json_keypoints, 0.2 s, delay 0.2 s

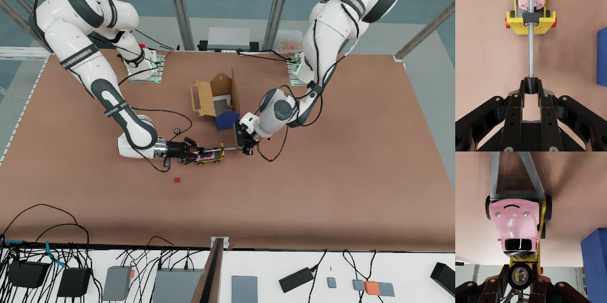R 564 -100 98, -10 86 -49, -99 -12 0, 32. L 537 96 102, 3 -32 -95, -99 -13 1, 20. Camera 839 28 932, -32 0 -95, -2 100 1
{"right": {"points": [575.9, -203.7, 156.8, 589.5, -97.0, 97.6, 537.6, -103.3, 97.6]}, "left": {"points": [533.7, 134.4, 215.7, 517.5, 93.2, 102.4, 557.1, 98.4, 101.9]}}

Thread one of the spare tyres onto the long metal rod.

{"right": {"points": [574.8, -199.1, 157.6, 572.3, -94.5, 97.9, 552.5, -96.9, 97.9]}, "left": {"points": [533.7, 134.4, 215.7, 527.3, 94.4, 102.3, 547.2, 97.0, 102.0]}}
